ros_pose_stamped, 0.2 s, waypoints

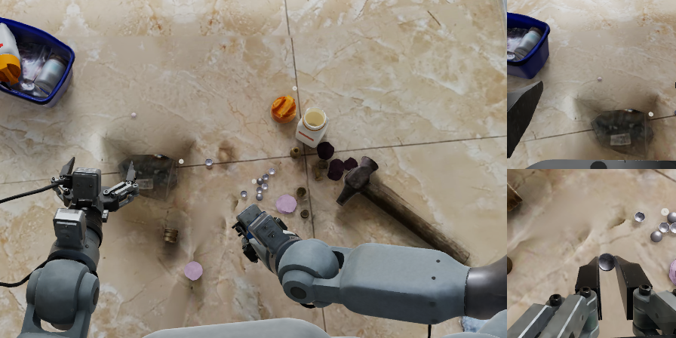R 311 -28 81, 40 29 -87, 60 -80 1, 14. L 431 216 246, 82 -12 -56, -16 -99 -3, 101. Camera 96 -18 1447, 24 -2 -97, -10 -99 0
right_pose: {position: {x: 0.3109, y: -0.0277, z: 0.0807}, orientation: {x: -0.916, y: -0.305, z: -0.247, w: 0.079}}
right_gripper: {position: 0.0142}
left_pose: {position: {x: 0.4315, y: 0.2160, z: 0.2461}, orientation: {x: 0.880, y: -0.079, z: 0.467, w: 0.026}}
left_gripper: {position: 0.1014}

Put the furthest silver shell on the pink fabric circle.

right_pose: {position: {x: 0.2941, y: 0.0042, z: 0.0807}, orientation: {x: -0.905, y: -0.336, z: -0.246, w: 0.091}}
right_gripper: {position: 0.0117}
